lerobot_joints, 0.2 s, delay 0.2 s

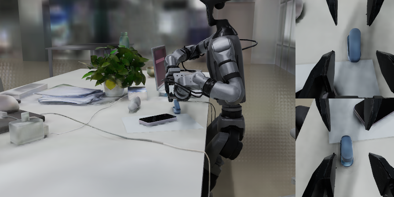R joints -62 -52 62 -23 34 34 48, 194 -4 83, -20 60 -77, 95 30 -1, 47. L joints 8 33 -4 -47 3 42 -62, 173 52 70, 26 -79 -56, -94 -33 3, 60. Camera 25 1381 373, 20 -95 -22, -98 -21 0
{"right_j1.pos": -61.8, "right_j2.pos": -52.0, "right_j3.pos": 62.5, "right_j4.pos": -22.7, "right_j5.pos": 33.7, "right_j6.pos": 34.3, "right_j7.pos": 47.7, "right_grip.pos": 59, "left_j1.pos": 8.5, "left_j2.pos": 33.0, "left_j3.pos": -3.8, "left_j4.pos": -46.6, "left_j5.pos": 3.4, "left_j6.pos": 41.6, "left_j7.pos": -61.5, "left_grip.pos": 76}

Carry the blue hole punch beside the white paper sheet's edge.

{"right_j1.pos": -61.7, "right_j2.pos": -52.7, "right_j3.pos": 61.9, "right_j4.pos": -23.8, "right_j5.pos": 34.0, "right_j6.pos": 34.3, "right_j7.pos": 47.2, "right_grip.pos": 60, "left_j1.pos": 7.7, "left_j2.pos": 32.9, "left_j3.pos": -5.6, "left_j4.pos": -46.4, "left_j5.pos": 4.2, "left_j6.pos": 41.9, "left_j7.pos": -60.9, "left_grip.pos": 75}
